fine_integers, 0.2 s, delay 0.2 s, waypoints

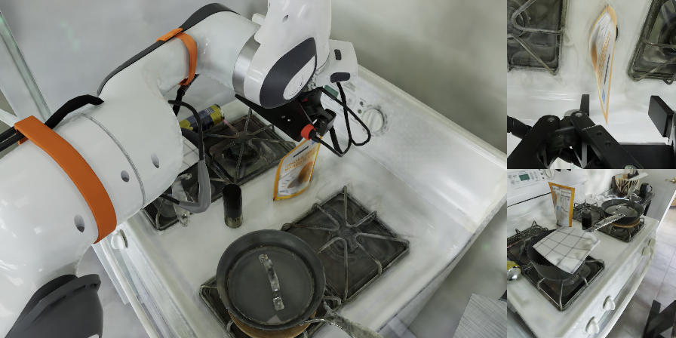R 755 91 256, 28 13 -95, -9 99 11, 61. Camera 288 -301 791, 44 51 -74, 76 -65 0
75499,9143,25614,-1103,28461,1795,6078

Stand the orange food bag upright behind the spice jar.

75391,9006,25795,-1185,28431,1735,5997
